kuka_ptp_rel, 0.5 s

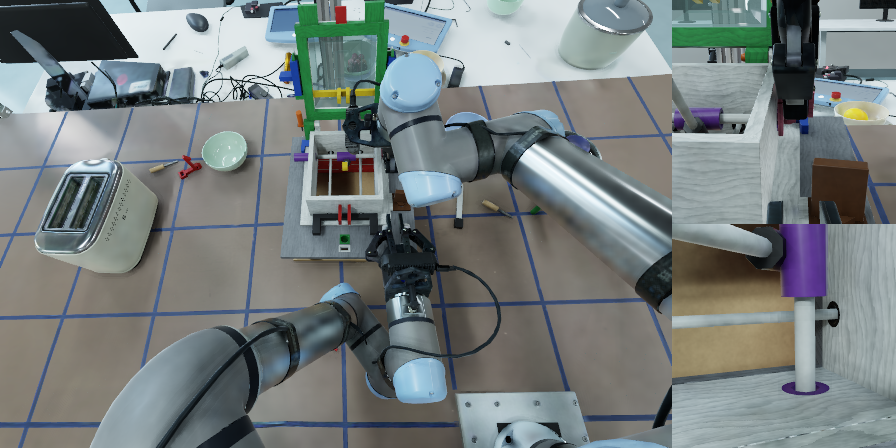R joints 103 -74 98 -135 -96 -76, 623 -121 207, 35 -2 -94, 94 -4 35, 18. L joints -145 -131 -109 39 143 -17, 452 -120 203, 98 1 -21, 1 -100 3, 20. Camera 182 -28 795, 41 4 -91, -2 -100 -6

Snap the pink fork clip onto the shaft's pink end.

R: PTP_REL {A1 0.09, A2 -0.12, A3 -0.02, A4 -0.06, A5 -0.05, A6 0.03}
R: GRIP(32.4)
L: GRIP(18.8)
